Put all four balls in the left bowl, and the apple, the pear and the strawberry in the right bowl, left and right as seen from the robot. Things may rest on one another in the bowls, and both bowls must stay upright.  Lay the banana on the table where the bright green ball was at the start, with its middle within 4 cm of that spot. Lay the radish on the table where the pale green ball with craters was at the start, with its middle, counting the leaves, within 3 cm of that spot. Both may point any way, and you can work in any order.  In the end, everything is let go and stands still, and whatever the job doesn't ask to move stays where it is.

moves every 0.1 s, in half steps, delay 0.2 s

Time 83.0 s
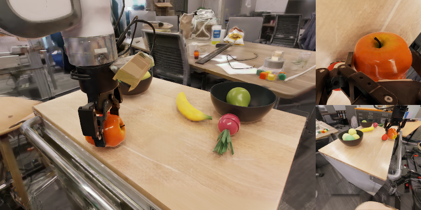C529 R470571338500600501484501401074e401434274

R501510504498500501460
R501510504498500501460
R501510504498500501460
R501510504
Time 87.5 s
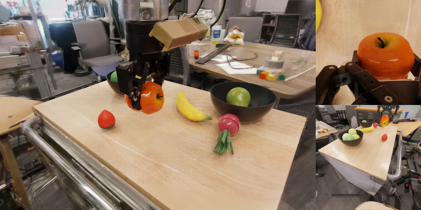C529 R496554347496600506436502423070e411436280

R606500539495544512490
R606500539494542510490
R607500541494542510490
R607500541494542510490
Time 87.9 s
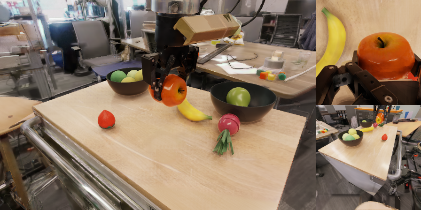C529 R509552352494600507421499439070e420440287

R608500538495542512490
R610500538495544512490
R610502538493544512490
R611506540493542510490
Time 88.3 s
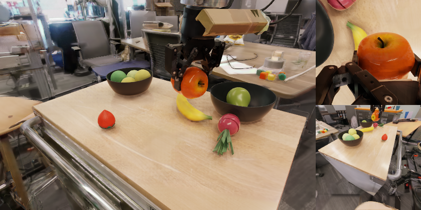C529 R522549356491599509409496458070e429446293

R611516542493542510490
R607526541493542510490
R583530531494530508490
R570544526493526506490
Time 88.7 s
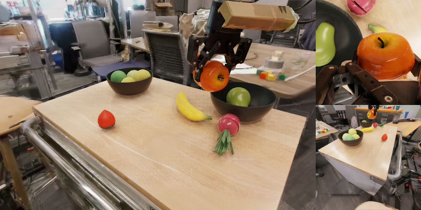C529 R535548361488599511403491479070e439454298

R558550521491524507490
R549552520491524507490
R542544515493518504490
R532542512494512502490
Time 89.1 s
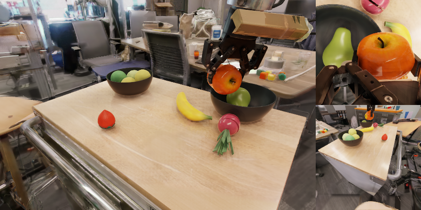C529 R542553364486598512401487492070e446463302

R525538508494506502490
R518534505494504502490
R518534503494504502490
R516532504
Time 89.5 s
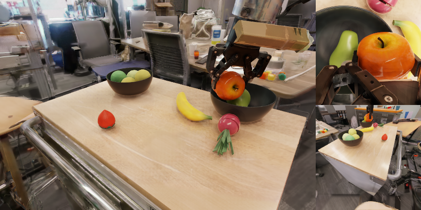C529 R545557365486598512401486496070e449467303

R515534502
R513534503
R513530503
R514524504496500499514
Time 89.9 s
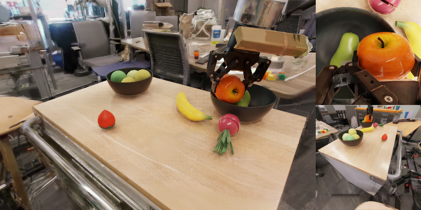C529 R545560365485598511401485497070e450469304

R516522504497500497510
R516520504497500497510
R516520504
R514520504
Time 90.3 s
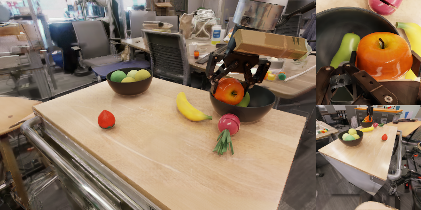C529 R545560365485598511401485498081e450469304

R514518504
R511512503
R507506504
R503500503
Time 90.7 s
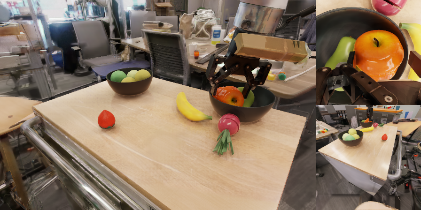C529 R546563365485598511401485498080e451471305

R501496502
R498496501
R498498499
R497500497
